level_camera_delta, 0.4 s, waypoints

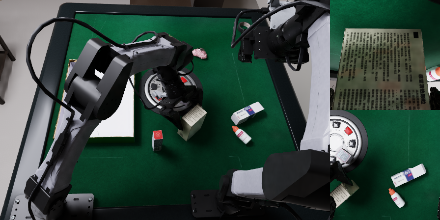R 258 405 411, -1 89 46, 100 0 3, 94. L 123 640 367, 48 70 -52, 72 1 69, 85. Camera 704, 6 85 52, 100 -7 0

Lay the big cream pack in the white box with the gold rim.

L500503499500501500491
